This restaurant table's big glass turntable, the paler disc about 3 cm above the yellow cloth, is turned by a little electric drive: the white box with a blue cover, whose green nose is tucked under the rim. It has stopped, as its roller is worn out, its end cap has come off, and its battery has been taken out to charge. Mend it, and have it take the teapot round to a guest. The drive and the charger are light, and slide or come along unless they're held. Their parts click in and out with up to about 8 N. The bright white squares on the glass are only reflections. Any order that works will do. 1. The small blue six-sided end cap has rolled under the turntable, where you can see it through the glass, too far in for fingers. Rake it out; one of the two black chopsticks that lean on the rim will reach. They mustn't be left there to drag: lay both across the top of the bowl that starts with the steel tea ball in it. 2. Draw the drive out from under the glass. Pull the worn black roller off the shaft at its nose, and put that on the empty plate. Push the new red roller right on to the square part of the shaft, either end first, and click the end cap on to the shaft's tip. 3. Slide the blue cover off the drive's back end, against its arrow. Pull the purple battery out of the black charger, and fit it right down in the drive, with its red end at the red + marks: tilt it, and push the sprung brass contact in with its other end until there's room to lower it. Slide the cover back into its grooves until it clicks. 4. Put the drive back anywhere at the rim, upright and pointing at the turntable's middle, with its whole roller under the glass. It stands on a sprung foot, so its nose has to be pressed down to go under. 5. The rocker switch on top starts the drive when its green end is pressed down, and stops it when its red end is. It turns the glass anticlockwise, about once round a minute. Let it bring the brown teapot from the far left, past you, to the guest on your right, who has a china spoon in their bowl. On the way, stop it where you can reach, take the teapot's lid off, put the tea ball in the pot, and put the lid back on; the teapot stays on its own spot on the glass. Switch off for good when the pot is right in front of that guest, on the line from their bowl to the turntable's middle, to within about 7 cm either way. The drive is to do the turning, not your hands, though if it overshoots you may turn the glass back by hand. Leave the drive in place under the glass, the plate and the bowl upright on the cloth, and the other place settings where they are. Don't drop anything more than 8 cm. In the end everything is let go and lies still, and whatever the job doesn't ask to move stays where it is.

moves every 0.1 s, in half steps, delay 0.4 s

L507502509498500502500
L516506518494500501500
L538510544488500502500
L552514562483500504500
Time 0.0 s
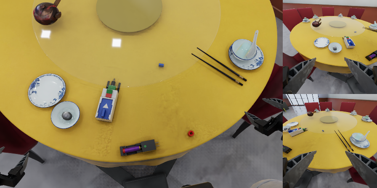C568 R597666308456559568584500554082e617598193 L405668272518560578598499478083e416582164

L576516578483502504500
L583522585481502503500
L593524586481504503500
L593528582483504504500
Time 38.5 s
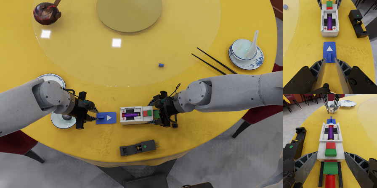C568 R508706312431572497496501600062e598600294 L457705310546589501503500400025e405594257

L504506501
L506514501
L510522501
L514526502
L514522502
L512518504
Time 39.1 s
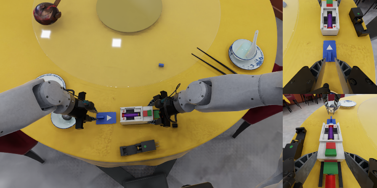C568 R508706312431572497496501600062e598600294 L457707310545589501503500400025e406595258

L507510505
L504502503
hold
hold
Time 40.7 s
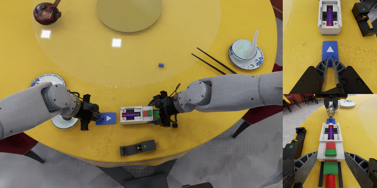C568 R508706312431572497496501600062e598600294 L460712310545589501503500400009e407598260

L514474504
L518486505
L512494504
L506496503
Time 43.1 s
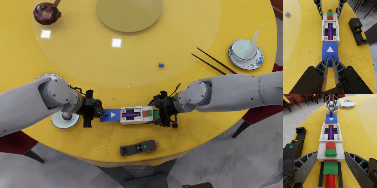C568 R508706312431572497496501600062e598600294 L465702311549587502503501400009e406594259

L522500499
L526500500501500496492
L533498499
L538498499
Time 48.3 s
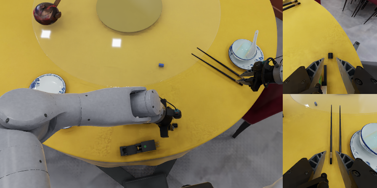C568 R608704353451581531553500585026e613603281 L533706302548588501501500400035e439610281

R491516507 L508516499
R483526508 L512526498500500502500
R480532509500502500500 L517532496
R481530507 L515528496
R485526504 L511522495
R492514503 L506512499
R496506497 L502504500
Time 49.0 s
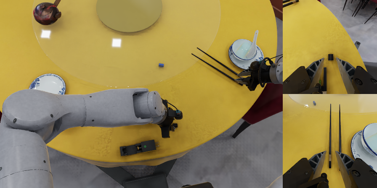C568 R606707355451581532554499584026e611605282 L535709302547588501501501400035e441611281

hold
hold
hold
hold
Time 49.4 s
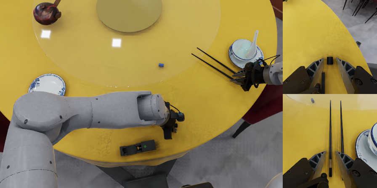C568 R604711356451581532554499584026e608608284 L537713301547588501501500400035e444614281

R502500500500500500475 L500500500498498500471
R502500500500500500475 L500500500500498500471
R500502500500500500488 L500500500500500500484
R498502500500500500495 L500498498500500500491
R498500500500500500495 L500500500500498500491
R498500500500500500495 L500500502500498500491
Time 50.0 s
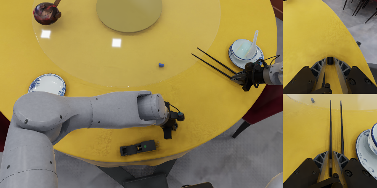C568 R604711356451581532554499584005e609608284 L537713302547588501501500400017e444614281

L498488502
L496478501
R502490498 L491448505
R502478498 L485428508
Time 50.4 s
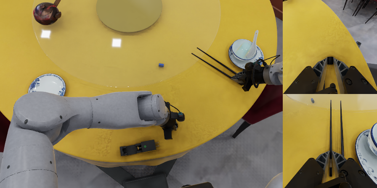C568 R604711356451581532554499584005e609608284 L537713301547588501501500400017e444614281

R512470488498494498495 L474418514
R520468473499486496495 L464422515500496500490
R533480456497480493495 L428446526502484500490
R538492445495476491495 L396470534502476498490
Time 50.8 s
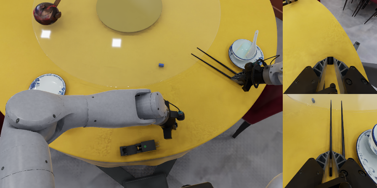C568 R603710356451581532554500584005e609607283 L536707301547588500502499400017e441611281

R527504466494486487495 L371492538500468500490
R509510491494498485496 L365498541500466500490
R497510504496500487496 L361500541500466500490
R495510503496498487495 L361500541500466502490
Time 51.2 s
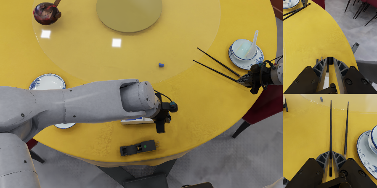C568 R608706348451584523543500590005e613602281 L525694305547588504508500400017e430603278

R495506503497498492496 L363500539500468502490
R493500503 L363500539500468500490
L359500540502466500490
L359500540502466502490
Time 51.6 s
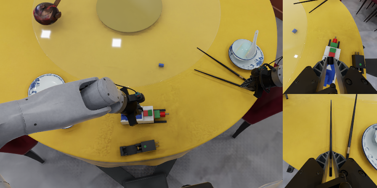C568 R611709345460590518540500592005e613600281 L498693313545588515531500405017e413599266

L361502539500466502490
L365504541500466500490
L365508539500470500490
L367512538500472500490
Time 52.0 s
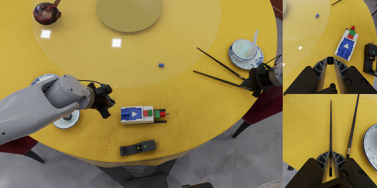C568 R610709345461591517540500592005e613599282 L471693321540588524552500415017e403597254

L370520536500472502490
L374524532500474502490
L378528533500476500490
L380532533500478500490
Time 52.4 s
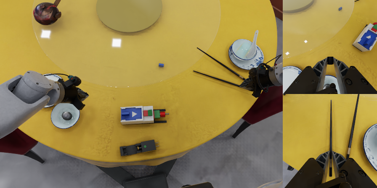C568 R611709345461591517540500592005e613599282 L444694329534588533569500428017e399596247

L393530529500480502490
L405526527500482502490
L439518519500488500490
L462512513500492502490
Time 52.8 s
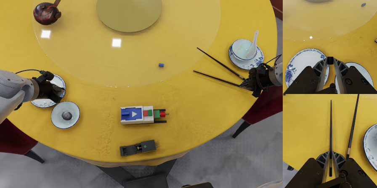C568 R610709345461591517539500592005e613599282 L418698336528588538581500441017e399598247

L487506508
L497502504
hold
hold
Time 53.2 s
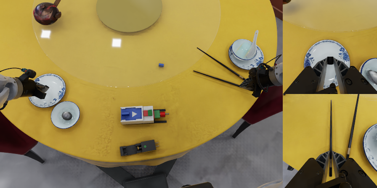C568 R610709345461591517539500592005e613599282 L401703341523588541587500451017e402603252

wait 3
R478502509 L498512500
R455504518498498500496 L494524497
R438502525 L495528495
R433500531 L499526496
R431500531 L500524498
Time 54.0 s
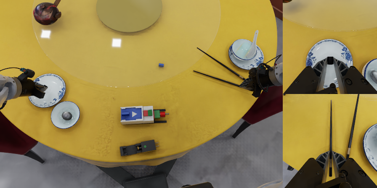C568 R610710346462591517540500592005e612599283 L400704342523588542587500451017e404604253

R429498530 L500524500
R429498530 L500514500500500500518
R429498530 L500506500500500500518
R431500529 L500500500500500500513
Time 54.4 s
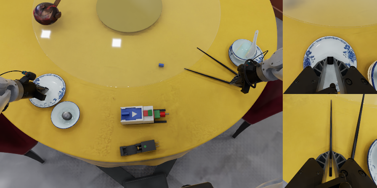C568 R599710350462591516539500592005e609599286 L399708341523588541587500451017e405606254

R431500529
R429500528 L500484500
R429502528 L500468500
R434502527 L493436495500504502500
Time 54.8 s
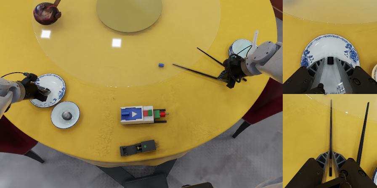C568 R584710357462591516539500592005e604599291 L399711341523588541587500451033e406608255

R434502527500498500495 L490414488498508502500
R455500504500474500495 L480396469495522503500
R474500482502452500495 L471392449493534507500
R495504475500448498496 L465402449495534507500
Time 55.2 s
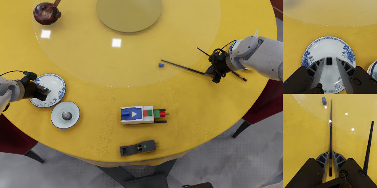C568 R571710362462591516539500592005e598600295 L400705340523589540587500450033e403604252

R498504473498446498495 L470412453495532507500
R500504470500454498495 L479440467495522505500
R503504466500466500496 L486460484499512504500
R506502458500482500496 L491484491500506502500
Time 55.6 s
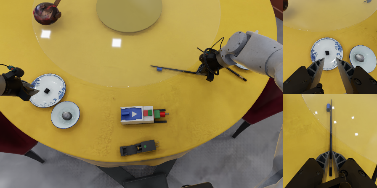C568 R564710360458591505511500599005e592602298 L396685331528591530574500432033e399593246

R508498457 L495494495
R511496453 L496500497
R510496457
R509496465
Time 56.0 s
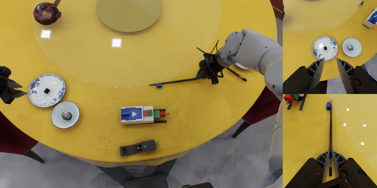C568 R564711354459591495486500599005e590603299 L394677326529593525566500424033e397588242

R506496473
R505492495497502504495
R503486510e507508495
R502490514e505508497
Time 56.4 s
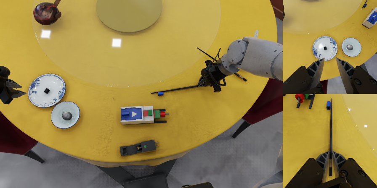C568 R565711345459591494485500599005e596597296 L393676326529593524565500424033e397588242

R499498506
R504502499
hold
hold
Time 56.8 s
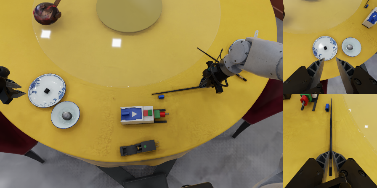C568 R566709345458591493485500599005e598596295 L393676326529593524565500424033e397588242

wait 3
R496488499500500502495
R494476497
R487446494501500506495
R481424491501500508495
R459424488501506506495
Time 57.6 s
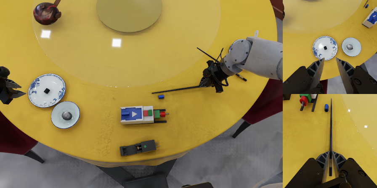C568 R566709345458590493485500599005e599595294 L393676326529593524565500424033e397588242

R437434485501512504495
R403460474501516504495
R381482469500524502495
R366494461498524502495
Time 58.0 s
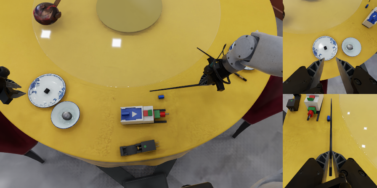C568 R562698343455589493487500599005e603590292 L393676326529593524565500424033e397588242

R362496460500522502495
R363498456500522500495
R363500452498522500495
R361500454498522500495e453534534
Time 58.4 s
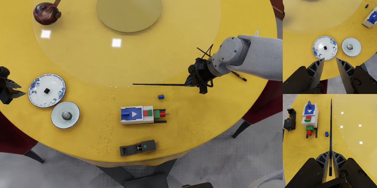C568 R540692338453588503506500600005e605584290 L393676326529593524565500424033e397588242

R363502454498522500496e442544536
R362504450498522502496
R364506450498520500496
R366508450498514500496
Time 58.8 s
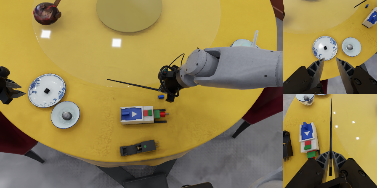C568 R516691333455589512524499597005e598586295 L393676326529593524565500424033e397588242

R367508453498510502496
R373510458500508502496
R373510458500506500496
R377514458
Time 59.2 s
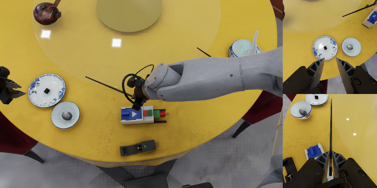C568 R490692326459589520542499591005e584595302 L393676326529593524565500424033e397588242

R379514458
R394514463
R404512466
R433508476
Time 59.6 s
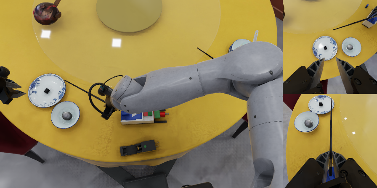C568 R466694319461589523548499588005e563603305 L393676326529593524565500424033e397588242

R456506482
R481504493
R493500495
hold
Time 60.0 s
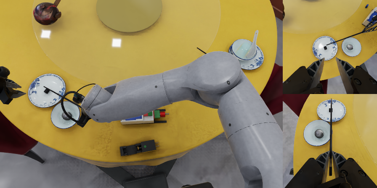C568 R447696313460589522548499588005e545608303 L393676326529593524565500424033e397588242

hold
R498508498
R499514496
R499520496
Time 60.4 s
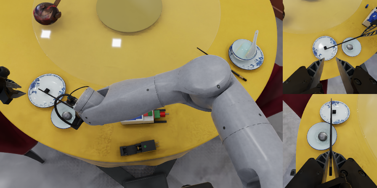C568 R443697312460589522548499588005e541609301 L393676326529593524565500424033e397588242

R499520496
R499520496
R499520496
R499512496500500500520
R498504498500500500520
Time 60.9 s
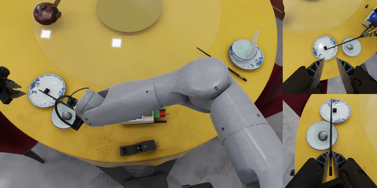C568 R443699311460589522548500588005e540610301 L393676326529593524565500424033e397588242

R498502500500500500514
hold
hold
hold
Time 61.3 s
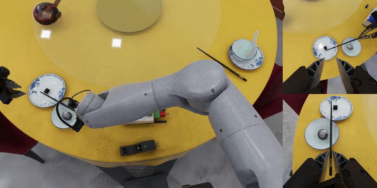C568 R442702311460589522548500588022e540612300 L393676326529593524565500424033e397588242

R508486501
R516470504
R538450516
R557440522
R596460536
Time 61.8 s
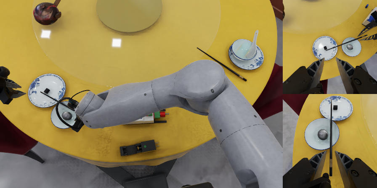C568 R443701310460589521547500588023e541610301 L393676326529593524565500424033e397588242

R625482544
R646498551
R648500552
R648500550
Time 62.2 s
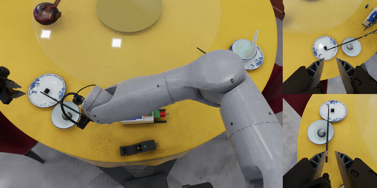C568 R451693312460589521547500588023e550606304 L393676326529593524565500424033e397588242

R646500549
R646500549
R646500549
R647498547
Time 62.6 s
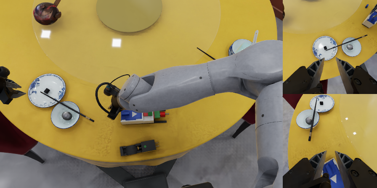C568 R478692320460589521546500589023e574600304 L393676326529593524565500424033e397588242

R647498547
R647498547
R646498549502506500500
R646498549502506500500
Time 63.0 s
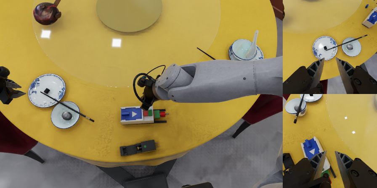C568 R506693328460589521546500589023e595594296 L393676326529593524565500424033e397588242

R647500547500506500500
R645502547500506498500
R643504547502508498500
R639510544502508498500
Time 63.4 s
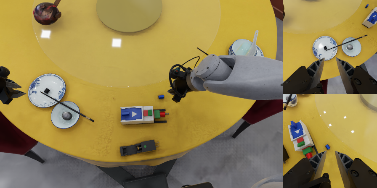C568 R537693337459589521546500589023e611590284 L393676326529593524565500424033e397588242

R639514542500508498500
R635520542498510498500
R634526539499510496500
R630530535499510496500
